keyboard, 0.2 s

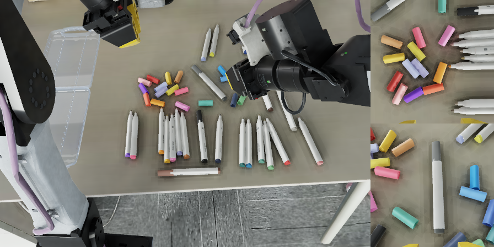R 84 469 404, -43 67 61, 82 0 58, 19. L -109 392 433, 42 91 2, 5 0 -100, 22. Camera 606, -4 85 53, 100 4 0

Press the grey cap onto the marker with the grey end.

esc
